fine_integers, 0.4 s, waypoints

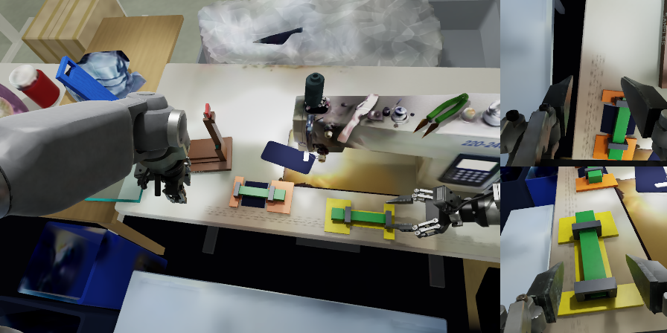R 428 -187 54, 9 88 -48, 99 -11 -1, 59. L 428 288 175, 1 14 -99, 100 -1 1, 44. Camera 154 -2 870, 44 18 -88, 8 -98 -16
42829,-18735,5444,-16641,-14837,-9803,5885,42847,28774,17488,-21638,-21393,-1574,4424

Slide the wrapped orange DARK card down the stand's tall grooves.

45306,-7044,6576,-16413,-14895,-9905,5842,42847,28776,17488,-21638,-21398,-1566,4530
